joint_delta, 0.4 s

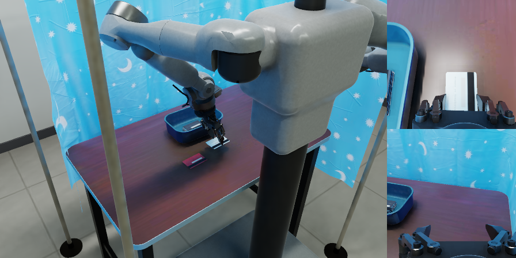R joints 43 -62 -106 138 41 -19 -17, 297 -333 221, 79 22 -58, 27 -96 0, 89. L joints -30 -65 108 -109 -75 28 -5, 309 7 50, 2 -34 -94, -100 -6 0, 53. Camera -535 718 865, 67 -47 -57, -58 -82 0

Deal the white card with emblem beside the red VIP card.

L530467535537496458482493
